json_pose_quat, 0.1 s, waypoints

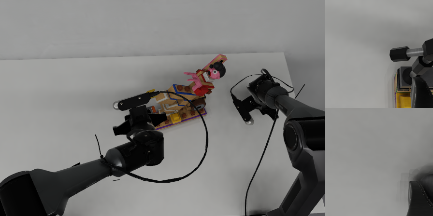R 391 -383 20, 18 -40 -90, 93 36 3, 26. L 322 55 150, 68 19 -70, 26 -97 -1, 19. Camera 5 1 853, 43 -3 -90, -6 -100 1
{"right": {"position": [0.391, -0.383, 0.020], "rotation": [0.191, 0.553, 0.803, -0.116], "gripper": 0.026}, "left": {"position": [0.322, 0.055, 0.150], "rotation": [0.054, -0.915, -0.120, -0.380], "gripper": 0.019}}

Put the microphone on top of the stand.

{"right": {"rotation": [0.190, 0.553, 0.802, -0.118], "gripper": 0.015}, "left": {"position": [0.323, 0.057, 0.153], "rotation": [0.055, -0.913, -0.124, -0.384], "gripper": 0.018}}
